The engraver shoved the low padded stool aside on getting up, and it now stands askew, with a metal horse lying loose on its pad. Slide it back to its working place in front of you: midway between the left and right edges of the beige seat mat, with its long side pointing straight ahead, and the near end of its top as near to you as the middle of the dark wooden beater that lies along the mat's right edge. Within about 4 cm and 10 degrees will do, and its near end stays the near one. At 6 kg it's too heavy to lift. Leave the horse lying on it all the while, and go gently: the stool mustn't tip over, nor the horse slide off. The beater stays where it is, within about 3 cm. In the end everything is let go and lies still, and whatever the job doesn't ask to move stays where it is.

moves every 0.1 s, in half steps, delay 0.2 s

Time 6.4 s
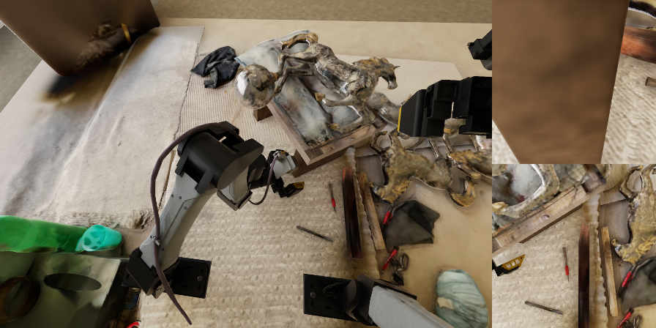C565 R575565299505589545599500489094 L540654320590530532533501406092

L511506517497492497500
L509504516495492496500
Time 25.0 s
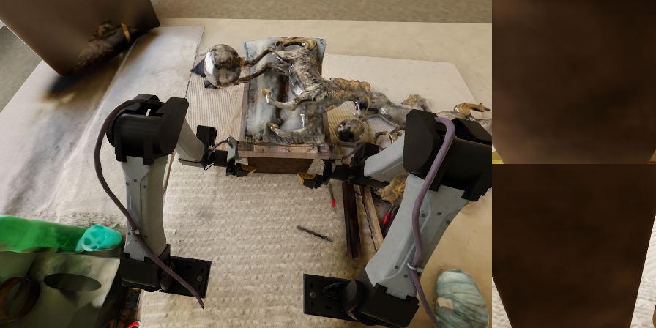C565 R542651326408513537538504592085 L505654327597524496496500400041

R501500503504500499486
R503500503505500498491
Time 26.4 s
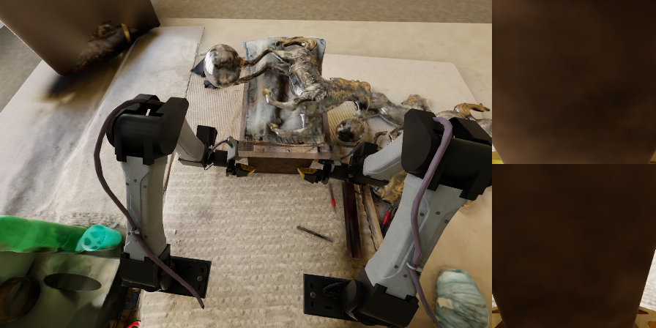C565 R541651326408513536537501593050 L505654327597524496496500400041

R499498502500500500493
hold
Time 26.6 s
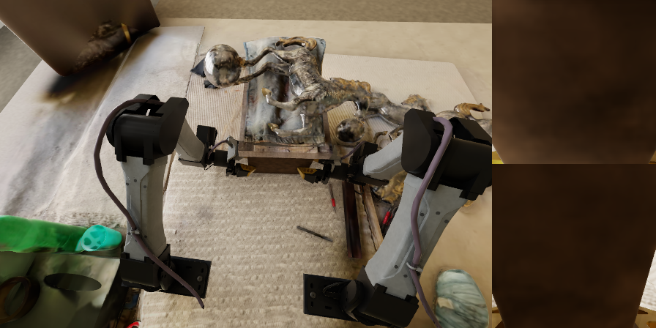C565 R541651326408513536537501593050 L505654327597524496496500400041

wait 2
R496500494 L496502492
R492504486 L493504485
R488506481500498500490 L489506477498502499490
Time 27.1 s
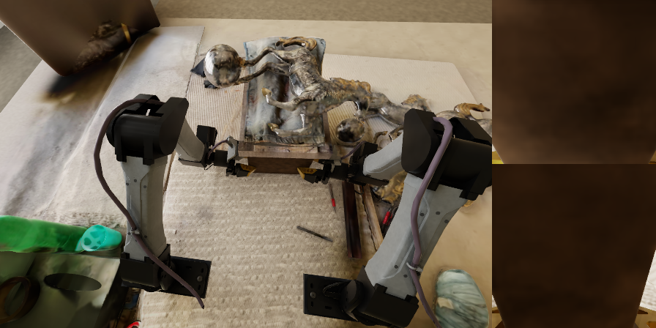C565 R541651326408513536537501593050 L505654327597524496496500400041

R484510475 L488508470
R481512470 L487508465499502497490
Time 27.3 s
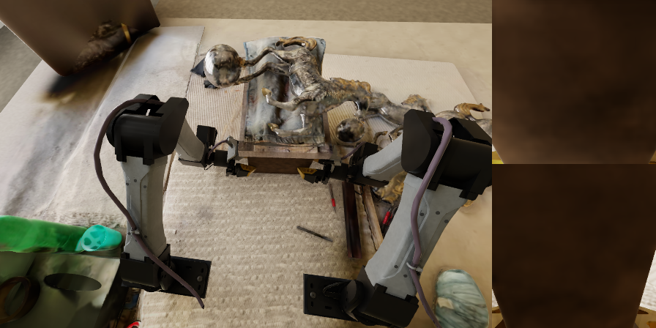C565 R541651326408512537537501593050 L505654327597524496496499400041

R479514465 L485508460
R476516461498496499490 L484510456
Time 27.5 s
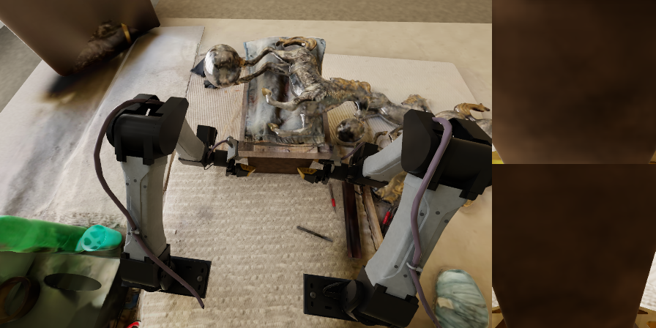C565 R541651326408512537537500593050 L505654327597524495495499400041

R475518459496494501490 L484512451497502497490
R473518456496494499490 L482510451
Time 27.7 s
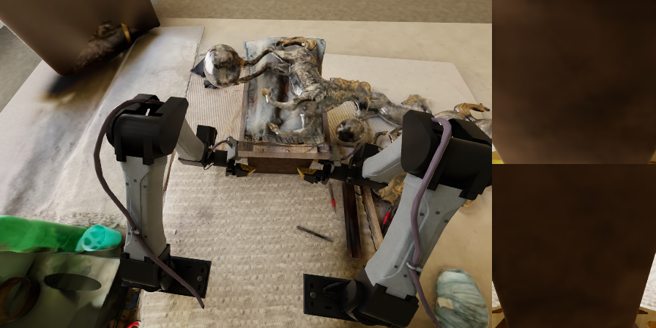C565 R541651326408512537538500593050 L505654327597523495495499400041

R470520453498494499490 L481512446497504497490
R468520452498494499490 L480512444497504497490
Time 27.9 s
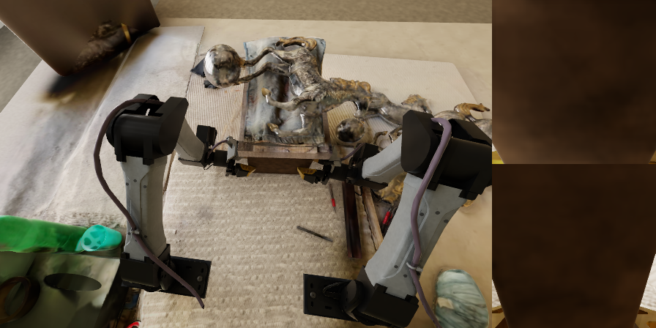C565 R541651326408512537538500593050 L505654327597523495495499400041

R467522450498492499490 L481512442499504496490
R468522448496492499490 L480512439
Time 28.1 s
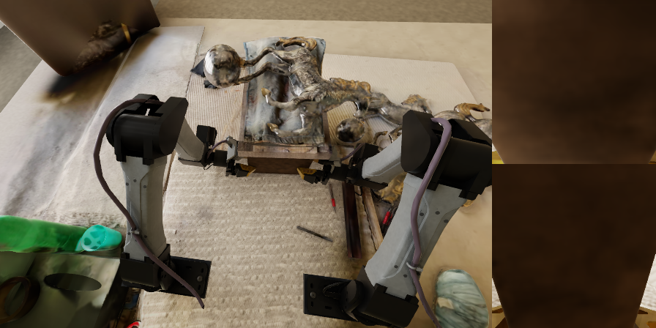C565 R541651326408512537538500593049 L505654327597523495495499400041

R466522447498492499490 L478512437
R465522445498492499490 L477512434
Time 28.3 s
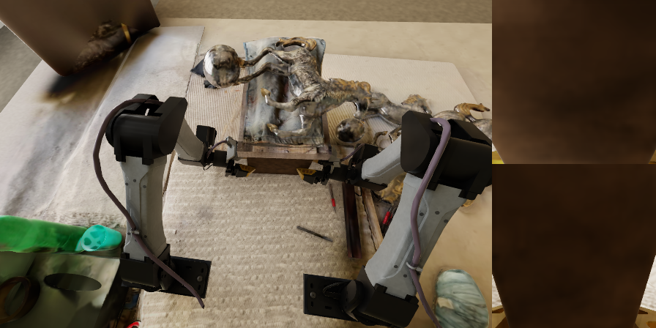C565 R541651326408512537537499593049 L505654327597523495495499400041

R462522439496492499490 L476512432
R462522439496492499490 L474512431497500497490
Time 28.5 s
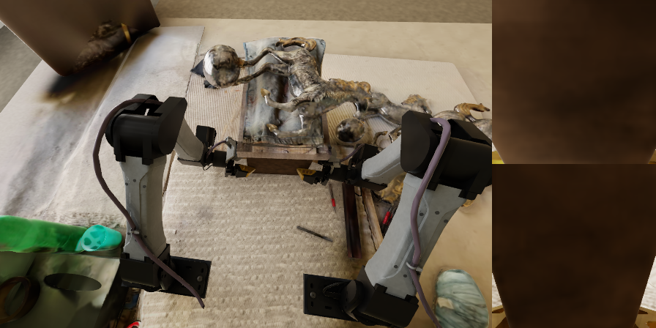C565 R541651325408512537537499593049 L504654327597523495495500400041

R461522437496492499490 L474512431
R461522437494492498490 L475514429
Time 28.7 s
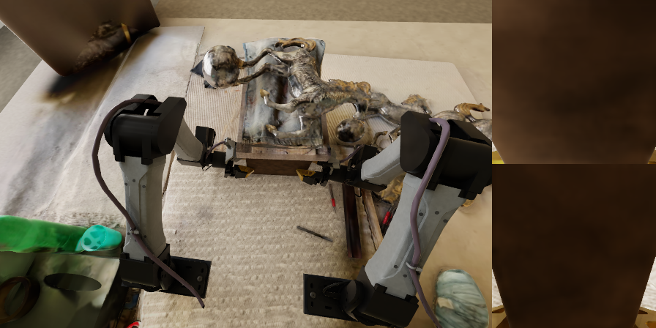C565 R540651325408511537537499593049 L504654326597523495495500400041

R461522437494492498490 L474512431497498497490
R461522437494492498490 L474512431
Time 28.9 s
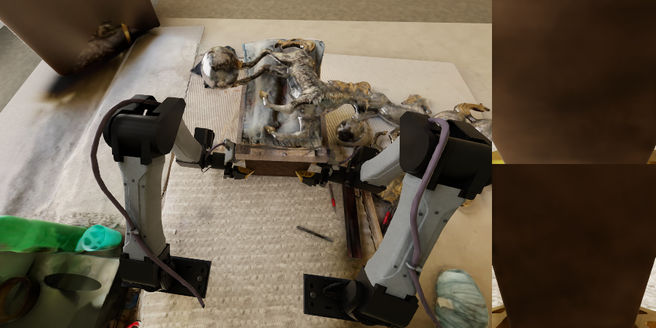C565 R539651324407511536536498593049 L503654325597522495495500400041

R461522437494492498490 L475514429
R461522437494492498490 L474514431
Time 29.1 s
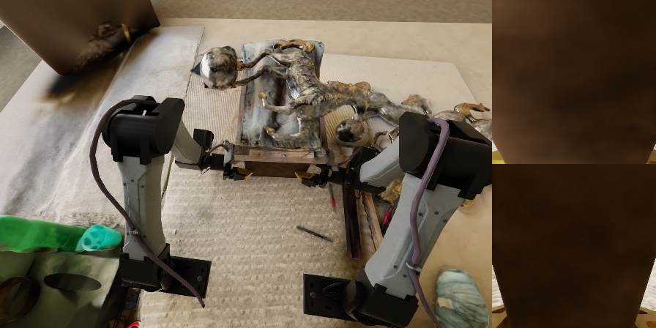C565 R539651323407511536536498593049 L502654324598522496496500400041

R461522437492492497490 L473512433496498499490
R460522434492492497490 L473512433
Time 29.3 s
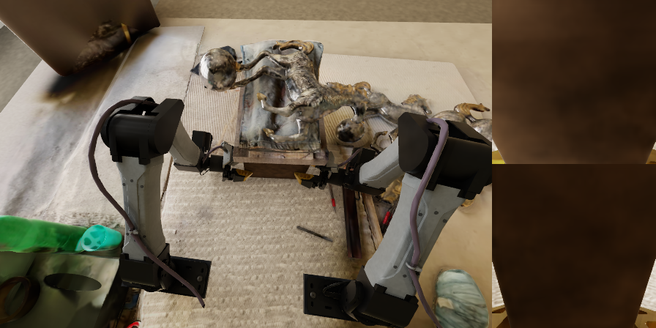C565 R538651322407511536536498593049 L502654323598521496496500400041

R461522432494492498490 L472512430
R461522432492492499490 L473512433496496501490
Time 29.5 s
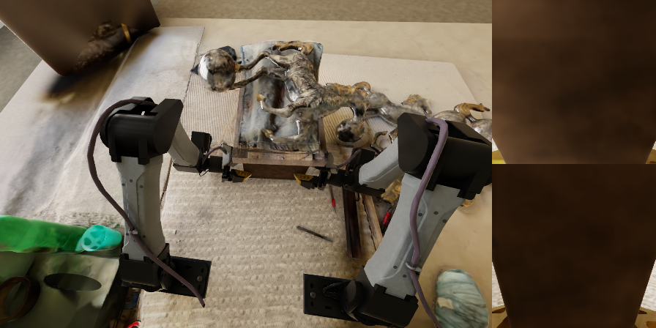C565 R538651321407511535535498594048 L501654322598521497497500400041

R461520432492492499490 L473512433
R461520432492492499490 L474512431496496501490
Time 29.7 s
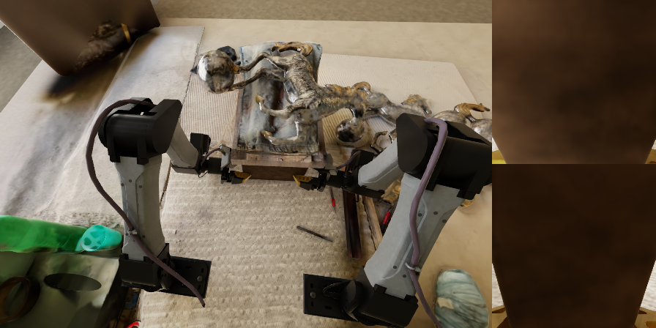C565 R537651320407511535535498594048 L500654321598521497497500400041

R461522432492494499490 L475512435
R463522433492492497490 L475512435496496501490
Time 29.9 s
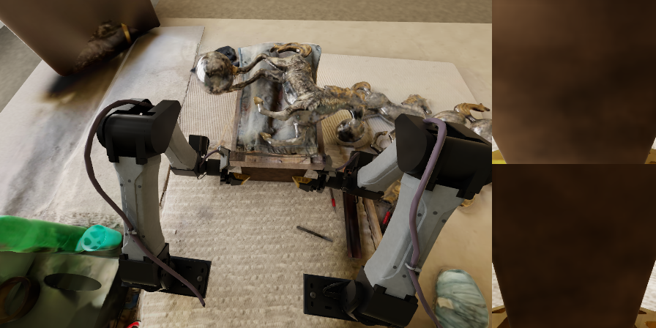C565 R536651319407511534534498594048 L500654320598520498498500400042

R463522433492492499490 L476512438497496501490
R464520436494490498490 L476512436495494502490
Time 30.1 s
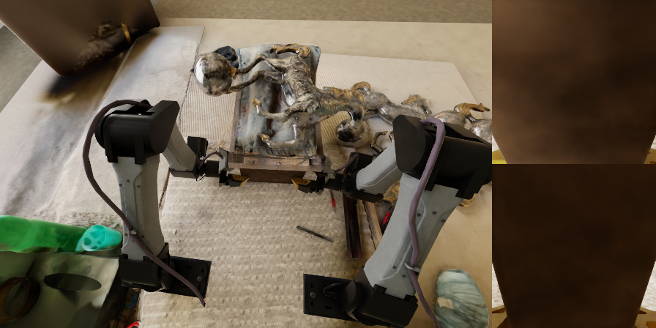C565 R535651317407511534534498594048 L499654319598520498498500400042

R461520432492490499490 L475512435495494502490
R461520432494490498490 L475512435493494502490
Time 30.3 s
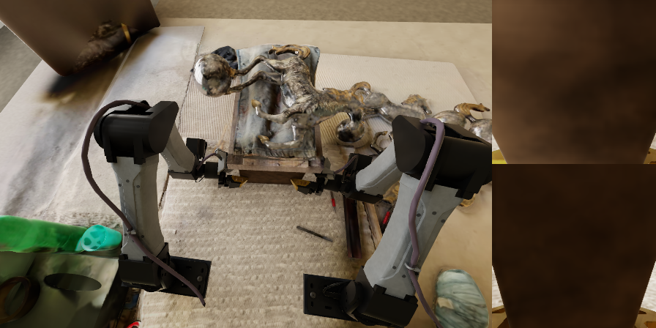C565 R534651316407511534534498594048 L498654318598520499499500400042

R461520431494490500490 L475512435495494502490
R460520428492490499490 L475512435495494502490
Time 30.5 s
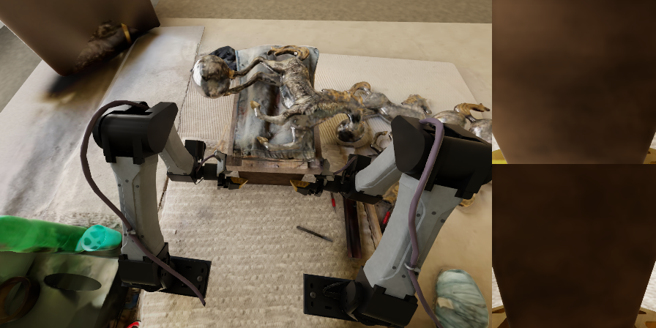C565 R534651316406511533533498594048 L498654317598519500500501400042

R460520428492490499490 L474512437493494502490
R460520428492490499490 L476512438495494502490
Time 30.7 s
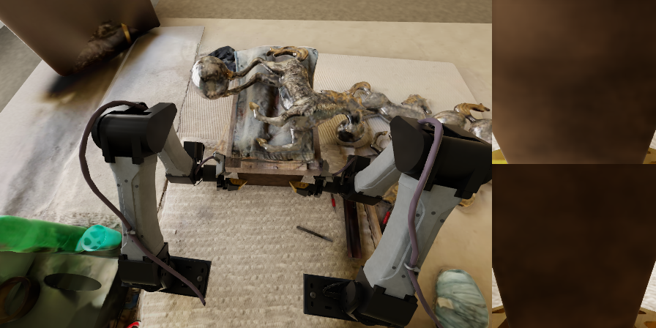C565 R533651315406511533533498594048 L497654316598519501501501400042

R461520426492490499490 L476512438495494502490
R461520426494490500490 L476510438494492504490
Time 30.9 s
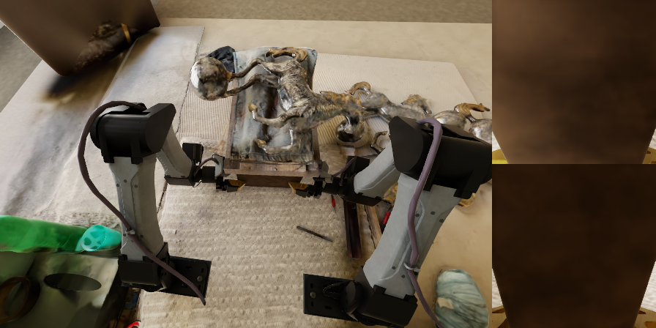C565 R532651314406511532532498595048 L496654315598519501501501400042

R459520425494490500490 L476512438494492504490
R460520424492488499490 L475512440492492504490
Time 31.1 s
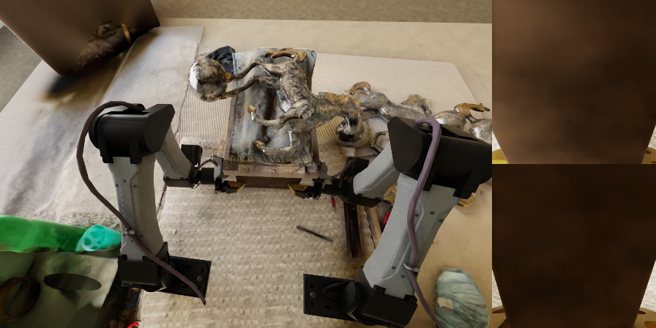C565 R532651313406511532532498595047 L495654314598519502502501400042

R461520426492488499490 L476510442492492504490
R462518429496488499490 L478510443494492504490
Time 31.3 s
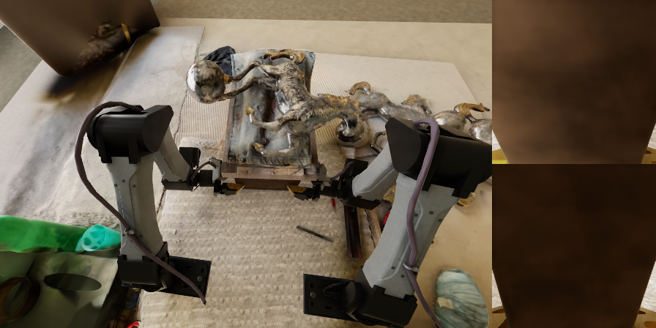C565 R531651311406511531531498595047 L494654312598519503503501400043

R461518426494488498490 L476510442494492504490
R471514440494492500490 L485506460492494504490
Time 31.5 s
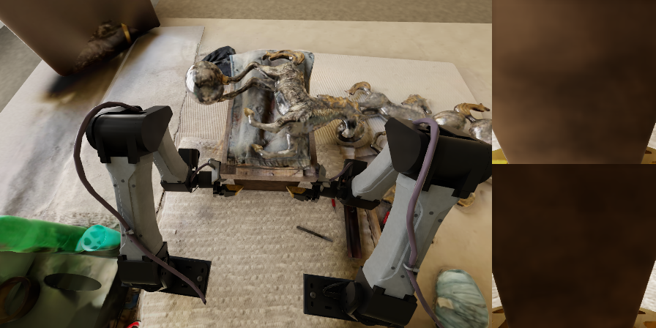C565 R530651310405511530530498595047 L494654311598519504504501400043

R483510453494496498490 L494504476494498504490
R488506462494498500490 L498500487494500504490
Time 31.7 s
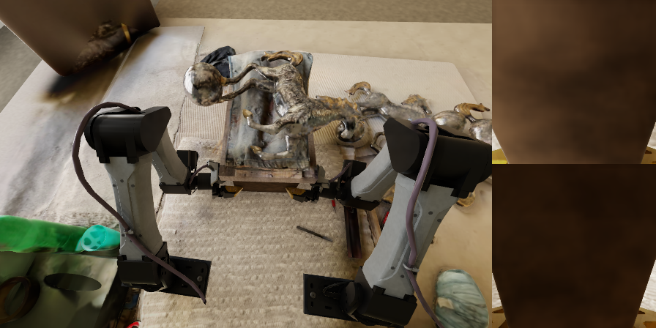C565 R530651310405511530530498595047 L493654311598519505505501400043

R493504468494500498490 L500498494
R495502473 L502498494497502503490
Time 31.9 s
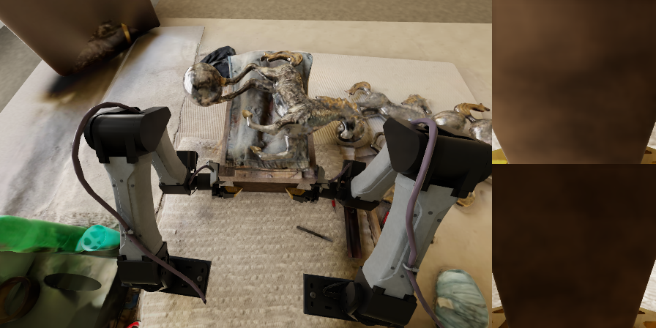C565 R529651309405511530530498596047 L493654310598519505505501400043

R500500477494502498490 L504496499
R502498482 L507494505
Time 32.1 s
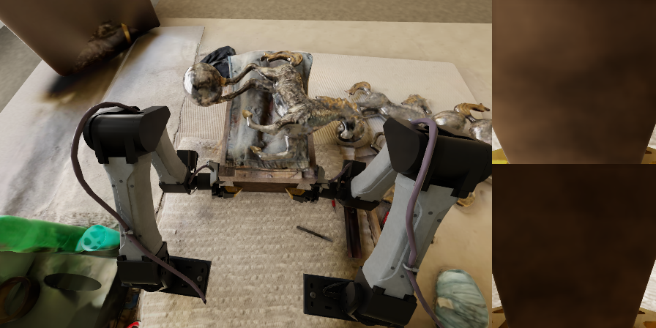C565 R529651309405512530530498596047 L493654310598519504504500400043

R504496484496502501490 L509494510496502505490
R506494489497504501490 L512492515496502505490
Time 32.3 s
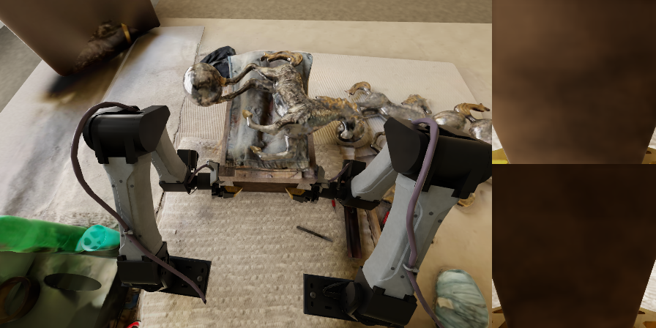C565 R529651309405512530530498596047 L493654310598518504504500400043

R505494485496504501490 L511492517
R504496482495504502490 L512490515
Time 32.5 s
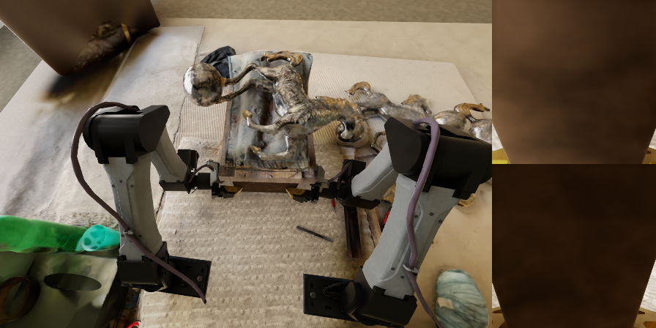C565 R529651309405513529530499596047 L493654310598518503503499400042

R504496484495504502490 L512490515
R504496484495504502490 L511490517
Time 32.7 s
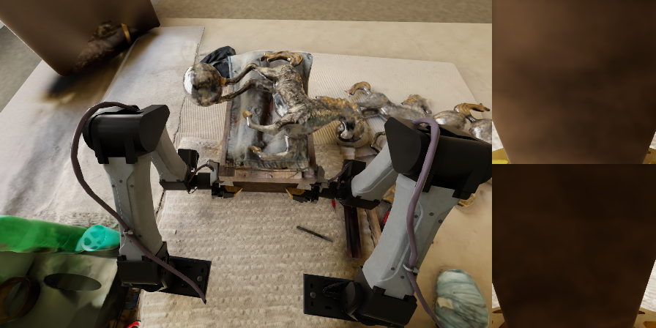C565 R529651309405513530530499595047 L493654310598518503503499400042

R504496482495504502490 L510490514
R504494482495504502490 L512490515
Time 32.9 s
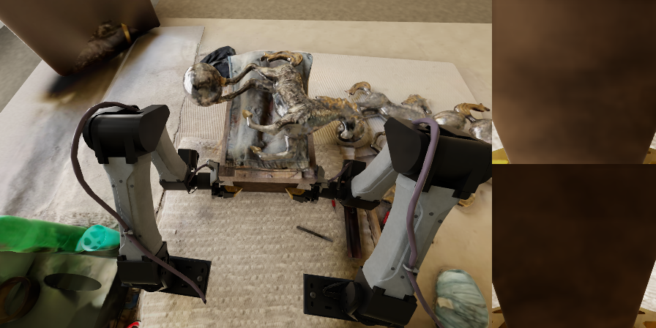C565 R529651309405513530530499595047 L493654310598518503503499400042

R504496482495502502490 L512490515
R504496484495502502490 L512490515
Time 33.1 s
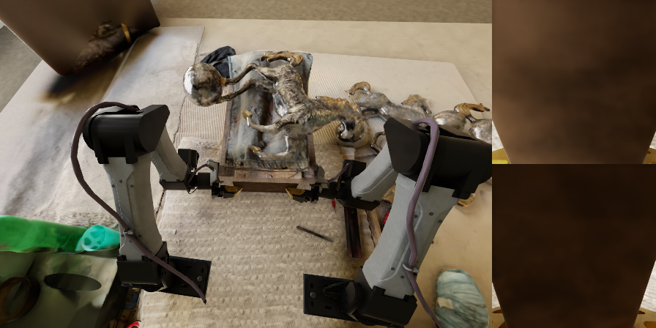C565 R529651309405513530530499595047 L493654310598518503503499400042

R505494485 L510490514
R505494487 L510490514
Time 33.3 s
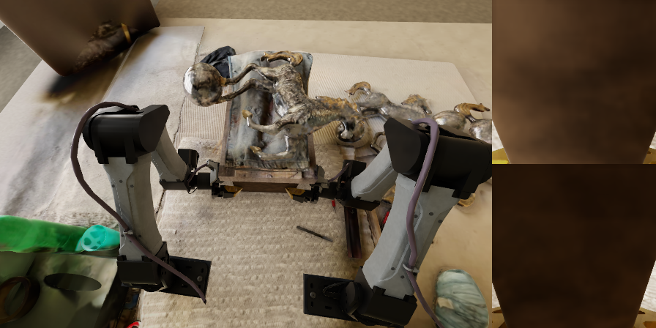C565 R529651309405513530530499595047 L493654310598518503503499400042

R505494487 L512490515
R505494487 L512490515
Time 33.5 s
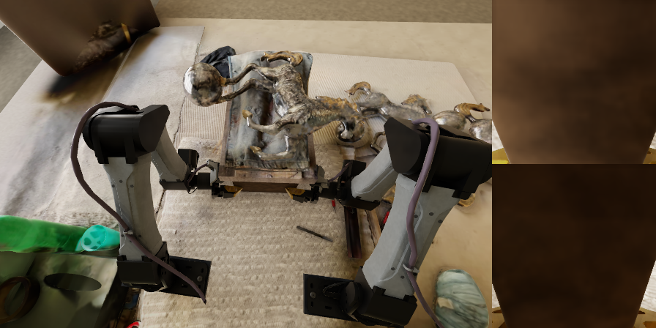C565 R529651309405513530530499595047 L493654310598518503503499400042

R505494487 L510490514
R505494487 L510490514
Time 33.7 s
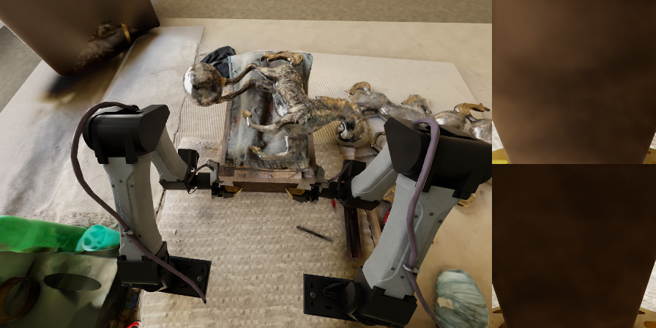C565 R529651309405513530530499595047 L493654310598518503503499400042

R504494489 L512490515
R504494489 L512490515
R504494489 L510490514
R504494489 L510490514
R504494489 L512490515
R502498494497500501526 L503496510500498506531
R500500500497498501525 L494500504498494506531
R508498501500500500528 L490496498501494503532
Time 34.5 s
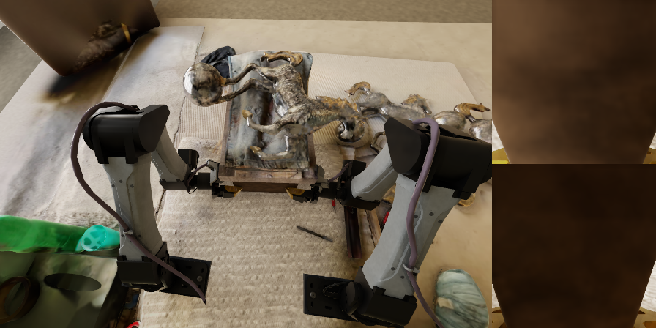C565 R530651309405513530530500595051 L493655311598519503504498400048

R516496508507502498514 L495488483503500499514
R542486513514512497513 L484482473503498497512
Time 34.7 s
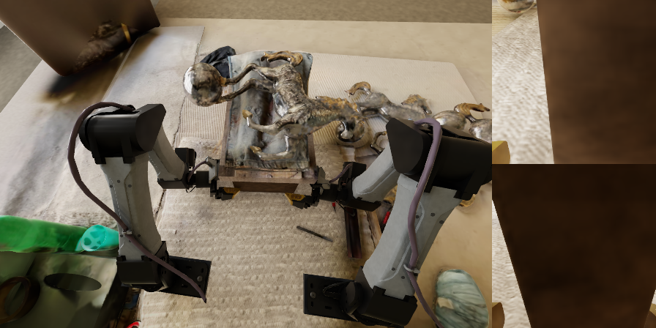C565 R530652307405513530530506595074 L490656314597522508509496401075

R557478514517516495507 L474478471506496496506
R549476511515514495500 L479472475514498497500
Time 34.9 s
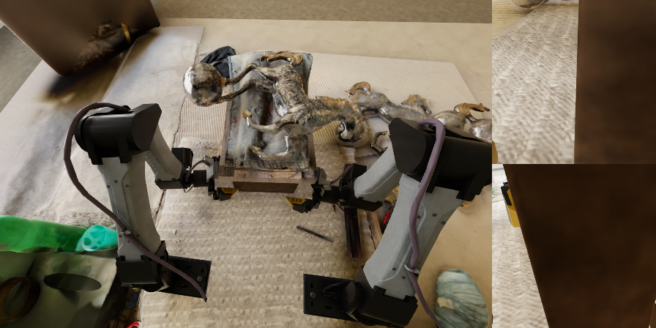C565 R531652306406513531532508594085 L488657315597523511513494401087

R538476507517510494500 L488466481520502497500
R528476504515506493500 L494462481522504497500
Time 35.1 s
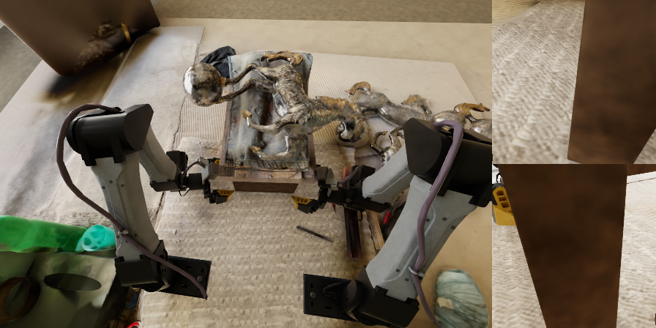C565 R536651307408513537538509592090 L484658314596524515519489402091

R528478500513506494500 L496462482522504497500
R525480503515506493500 L501464481522506497500
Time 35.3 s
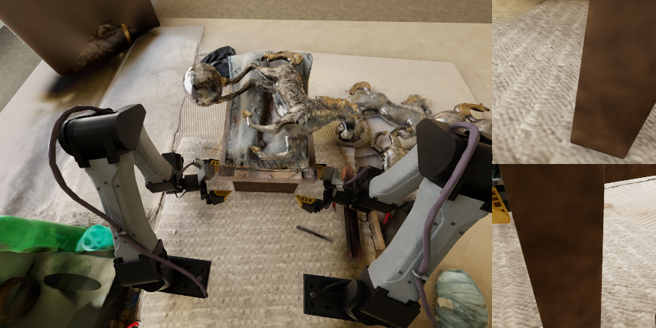C565 R539649307409513540541507591090 L481657314595525518521488403091

R521482508518504492500 L505466481522508497500
R515484505513502494500 L506466483522508497500
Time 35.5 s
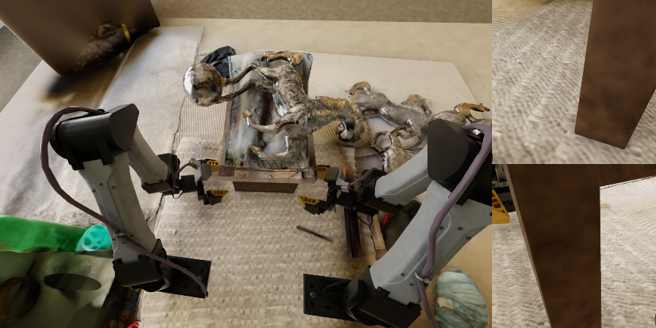C565 R541648306410513542543508590090 L479657314595525521524489404091

R512484502510502497500 L508466484523508496500
R513484505510502495500 L507464486523508496500
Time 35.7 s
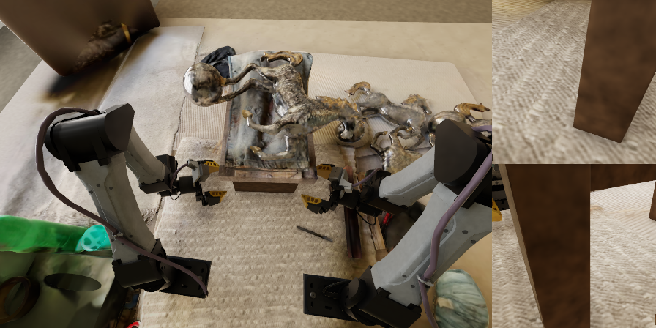C565 R543647306411513544545505589090 L477656313594525522525488404091

R513482505510502495500 L508464484522508497500
R509486505510500495500 L512464490525508496500
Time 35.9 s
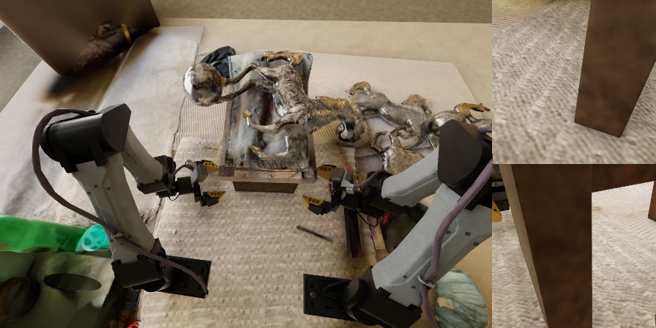C565 R544646305412513545546506589090 L476656313594525523526488404091

R506490506510500495500 L518464492525510496500
R504494508510498495500 L522468487520510497500
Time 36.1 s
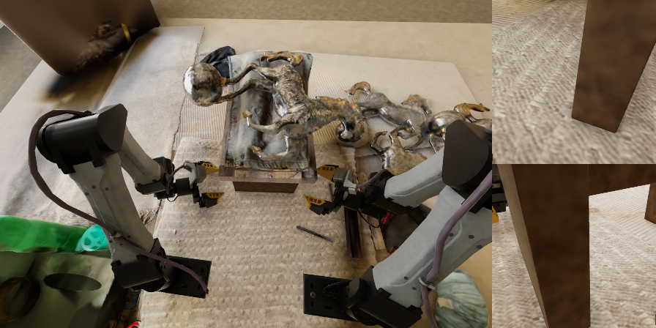C565 R545645305412513546547506588090 L475656312594525524527488404091

R504494508508498495500 L522468487518510496500
R503494510508498495500 L523468485518510496500
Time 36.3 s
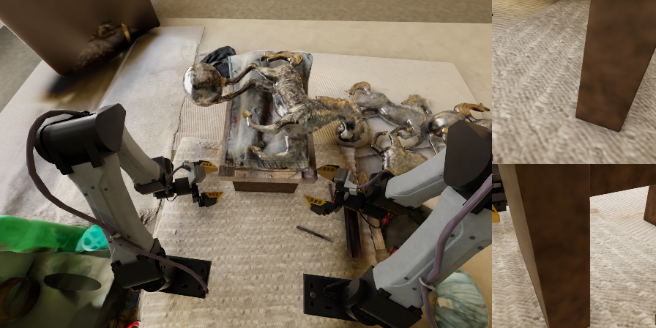C565 R545645305412512546547505588090 L475656313594525524527490404091

R504494512508500495500 L523468485517510495500
R504496512506500496500 L519472490515510495500
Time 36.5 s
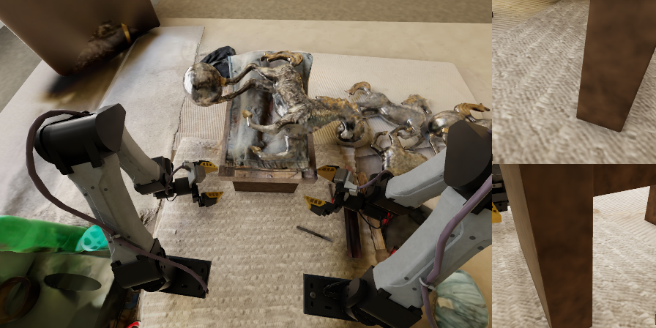C565 R545645304412512546547505588090 L475655312594525524527491404091

R501498504 L516482491510508495500
L511490493508506496500
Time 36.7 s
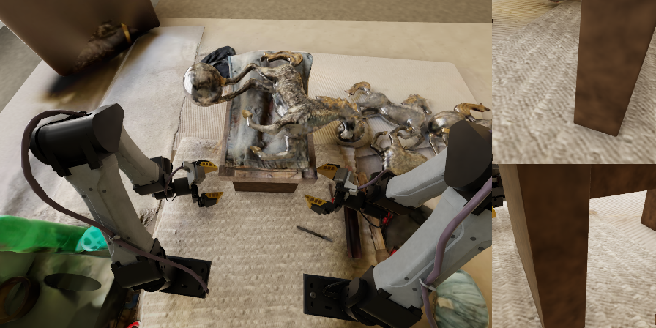C565 R546644305412512547547500588090 L475654312594524524526494404091

L506494496
L503496497
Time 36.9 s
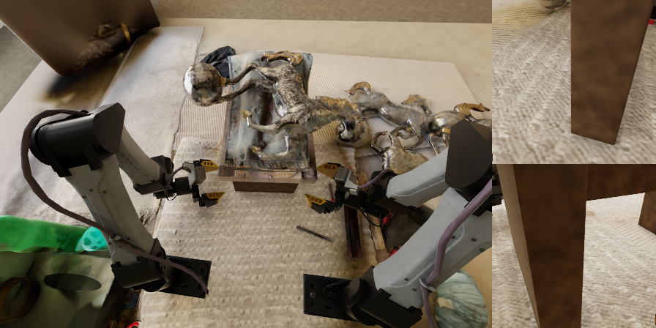C565 R546644306412512547547500588090 L476652311595522523524497403091

hold
hold
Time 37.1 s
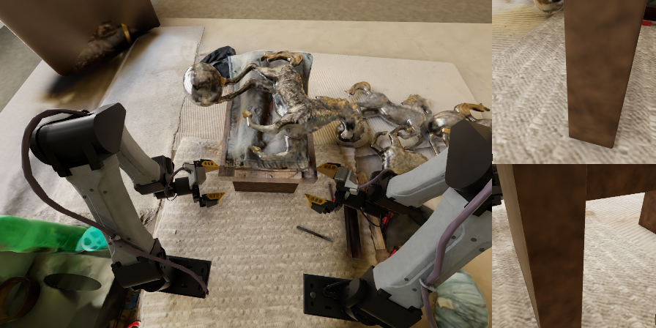C565 R546644306412512547547500588090 L477652311595521523523498403091

hold
hold
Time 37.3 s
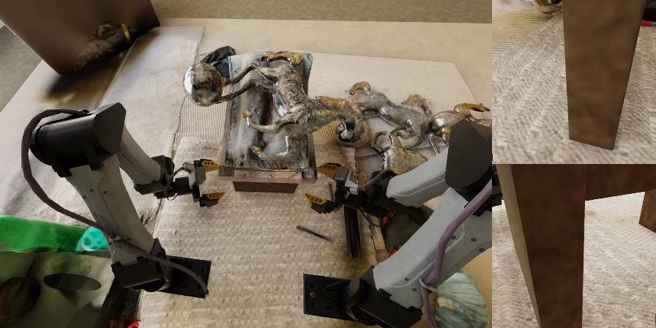C565 R546644306413512547547501588090 L477651311595521522523499403091

hold
hold
